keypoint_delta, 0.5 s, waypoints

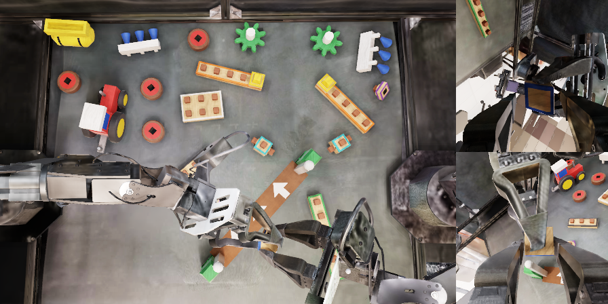R 63 579 -66, -87 43 24, 44 45 78, 31. L 52 580 -64, 83 42 -36, 51 -84 19, 51. Camera 861, 0 99 12, 100 1 0

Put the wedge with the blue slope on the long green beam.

R500500499514514524487486477 L501500500480534492521467507
